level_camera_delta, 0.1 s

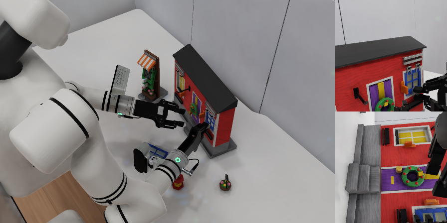R 106 868 742, 57 4 82, 4 -100 2, 13. L 36 850 765, 97 23 -9, -11 8 -99, 41. Camera 989, 0 73 68, 100 0 0

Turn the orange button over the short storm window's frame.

R500500500500500500497 L517498502496494502494
